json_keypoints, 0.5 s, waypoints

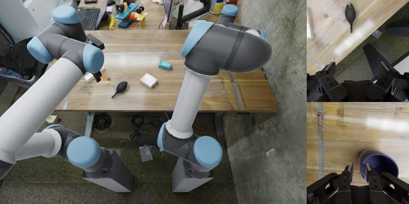R 628 -406 118, 0 0 -100, -9 100 0, 24. L 325 247 295, -3 1 -100, -67 -74 1, 85. Camera -198 -48 918, 52 2 -86, 0 -100 -2
{"right": {"points": [628.8, -406.0, 238.0, 630.3, -428.0, 118.0, 626.3, -384.1, 118.0]}, "left": {"points": [328.8, 245.6, 415.4, 289.9, 208.3, 296.0, 360.6, 285.9, 294.9]}}

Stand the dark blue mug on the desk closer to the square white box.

{"right": {"points": [638.2, -401.7, 191.4, 640.3, -429.7, 71.4, 635.2, -373.8, 71.3]}}
